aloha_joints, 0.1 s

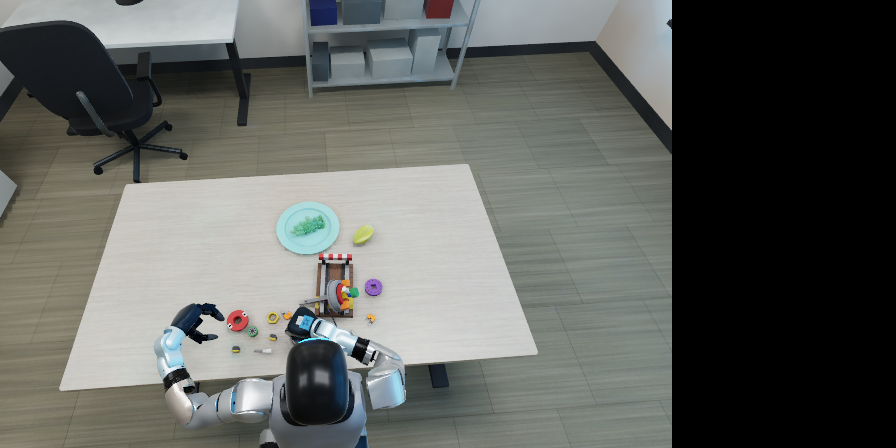R joints -35 -20 56 -5 -63 5 23, 216 53 53, -39 12 -91, 33 94 -2, 26, tips -54 65 112, -51 98 120, -62 49 36. L joints -4 55 21 24 -7 -25 -43, 233 297 154, -12 -66 -74, 96 -26 8, 39, tips 3 58 124, 4 106 131, 42 42 54. Camera -154 -32 1215, 56 -3 -83, -7 -100 -1
[-0.070, 0.952, 0.361, 0.425, -0.127, -0.437, -0.755, 0.41, 0.003, 0.058, 0.124, 0.004, 0.106, 0.131, 0.042, 0.042, 0.054, -0.608, -0.350, 0.971, -0.093, -1.097, 0.083, 0.409, 0.26, -0.054, 0.065, 0.112, -0.051, 0.098, 0.120, -0.062, 0.049, 0.036]

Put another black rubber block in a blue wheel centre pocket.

[0.040, 0.906, 0.463, 0.353, -0.180, -0.323, -0.664, 0.36, 0.003, 0.058, 0.124, 0.004, 0.107, 0.131, 0.042, 0.042, 0.054, -0.639, -0.363, 0.938, -0.144, -1.063, 0.085, 0.493, 0.38, -0.055, 0.063, 0.113, -0.051, 0.099, 0.120, -0.062, 0.049, 0.036]
